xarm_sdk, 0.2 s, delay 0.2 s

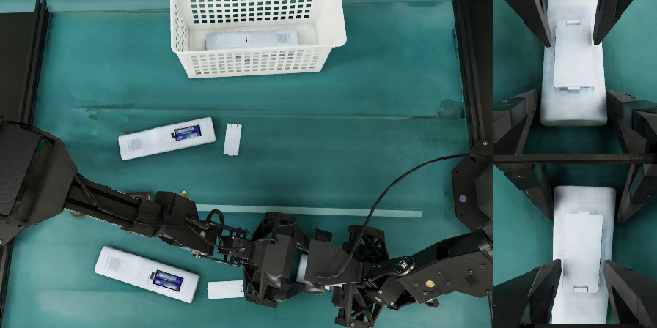R -145 -145 37, 5 32 -95, 98 -19 -2, 27. L -135 -101 13, -19 -83 -52, -97 22 0, 49. Camera -164 3 809, 26 0 -96, 1 -100 0
right.set_servo_cartesian([-145.4, -145.5, 37.0, -179.0, -18.8, 78.5])
right.set_gripper_position(406)
left.set_servo_cartesian([-134.7, -100.6, 13.3, -179.8, -58.8, -103.2])
left.set_gripper_position(735)

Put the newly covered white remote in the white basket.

right.set_servo_cartesian([-144.7, -149.9, 25.8, -179.8, -17.2, 78.6])
right.set_gripper_position(313)
left.set_servo_cartesian([-134.5, -100.7, 13.3, -179.8, -58.8, -103.2])
left.set_gripper_position(652)
